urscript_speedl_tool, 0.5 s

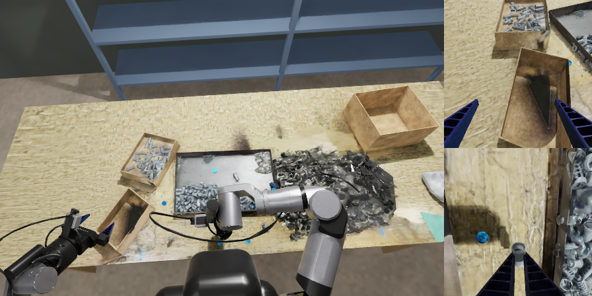R -27 1055 235, -18 98 1, -7 -2 100, 13. L -470 972 239, 26 59 76, 95 -2 -31, 103. Camera 1105, -2 88 48, 100 2 0

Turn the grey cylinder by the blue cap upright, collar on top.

speedl(in_tool([0.067, -0.009, 0.004, -0.06, 0.72, -0.04]), a=5) # right
rq_move(232) # right
speedl(in_tool([0.000, 0.000, 0.000, 0.00, 0.00, 0.00]), a=5) # left
rq_move(0) # left
